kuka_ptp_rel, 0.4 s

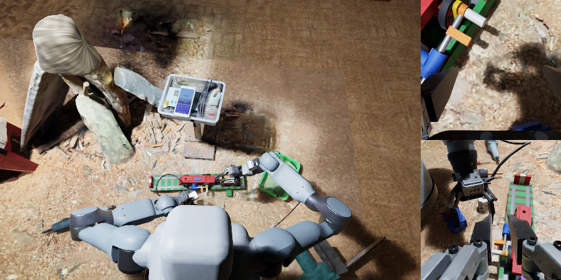R joints -17 32 -43 94 36 8 -59, 342 -56 314, -19 84 -50, 97 24 3, 18. L joints 41 -36 51 -110 -46 28 -10, 266 47 120, 25 -49 -84, -83 -55 7, 85. Camera 25 -30 1568, 40 1 -92, 3 -100 0

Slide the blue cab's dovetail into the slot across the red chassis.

R: GRIP(18.8)
L: PTP_REL {A1 4.90, A2 -0.49, A3 -0.74, A4 -2.79, A5 -6.17, A6 6.94, A7 -10.96}
L: GRIP(86.1)
